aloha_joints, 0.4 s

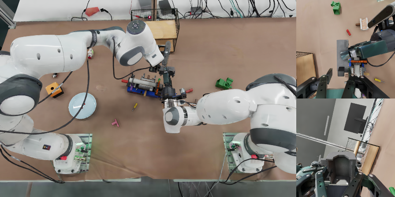R joints 77 28 -4 -131 -110 92 -125, 404 -60 221, 100 4 8, 9 -27 -96, 67. L joints -14 18 -39 -110 8 141 48, 419 -8 250, 10 -27 -96, -97 20 -16, 43. Camera -57 34 1055, 33 2 -94, -1 -100 -2
[-0.240, 0.320, -0.679, -1.927, 0.145, 2.464, 0.843, 0.52, 1.346, 0.484, -0.069, -2.280, -1.919, 1.605, -2.183, 0.80]

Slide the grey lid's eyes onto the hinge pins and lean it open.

[-0.250, 0.326, -0.677, -1.918, 0.152, 2.461, 0.841, 0.52, 1.341, 0.486, -0.073, -2.280, -1.921, 1.606, -2.182, 0.32]
